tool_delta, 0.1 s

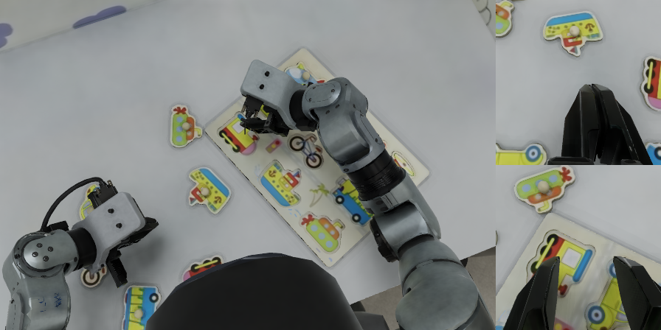R 6 659 252, -65 72 22, 37 5 93, 39. L -139 641 72, 60 72 33, 51 -3 -86, 0. Camera 712, 0 97 24, 100 0 0

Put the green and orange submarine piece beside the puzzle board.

R536473535498498495501 L471450456520504485500
